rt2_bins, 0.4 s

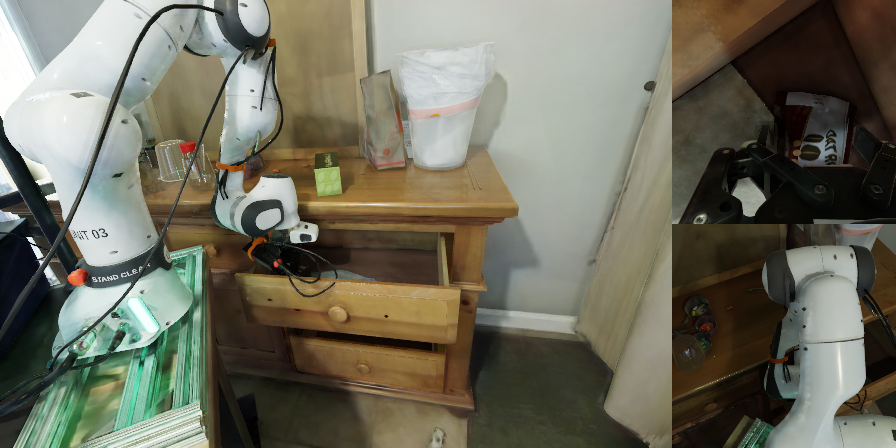R 285 179 -244, -4 -6 -100, -42 91 -4, 87. Camera 204 -574 353, 26 85 -47, 94 -34 -10

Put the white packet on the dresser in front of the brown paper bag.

0 128 128 127 128 128 128 1
